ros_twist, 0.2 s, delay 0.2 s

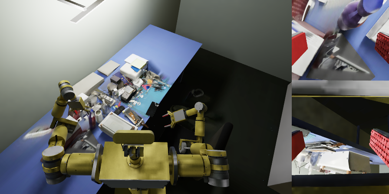R 443 -201 46, -3 79 -61, -98 -15 -14, 83. L 411 431 227, 1 0 -100, 1 -100 0, 83. Camera -185 -44 1312, 57 0 -82, 1 -100 1

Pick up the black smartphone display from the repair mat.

right_twist: {linear: {x: 0.064, y: 0.108, z: -0.006}, angular: {x: 0.80, y: 1.18, z: -0.90}}
right_gripper: {position: 0.083}
left_twist: {linear: {x: 0.000, y: 0.000, z: 0.000}, angular: {x: 0.00, y: 0.00, z: 0.00}}
left_gripper: {position: 0.083}
